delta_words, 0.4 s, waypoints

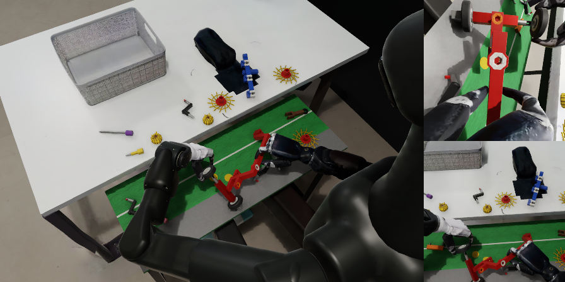R 149 911 517, -79 61 -6, -59 -72 36, 16, tips 1 92 166, -1 129 182, -14 93 121, -32 100 124, -51 106 119. L -15 894 464, 18 93 -31, 41 22 88, 55, tips -4 88 165, -5 160 169, 12 111 112, 28 109 113, 48 110 110. Camera 882, 0 84 55, 100 0 0

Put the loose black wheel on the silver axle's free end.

R close 16t500500500i500499500 L up 1 away 2 ccw 1 tipright 1 close 44i500500500
